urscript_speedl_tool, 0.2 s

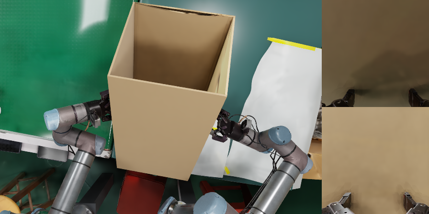R 167 1162 -104, -90 -17 40, 21 63 75, 88. L -179 1188 -35, 84 49 22, -13 59 -80, 88. Camera 1508, -2 100 -5, 100 2 0

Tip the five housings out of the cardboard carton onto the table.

speedl(in_tool([0.016, 0.044, -0.027, -0.14, -0.04, 0.51]), a=5) # right
rq_move(0) # right
speedl(in_tool([-0.004, -0.004, 0.044, -0.32, -0.01, -0.41]), a=5) # left
rq_move(0) # left
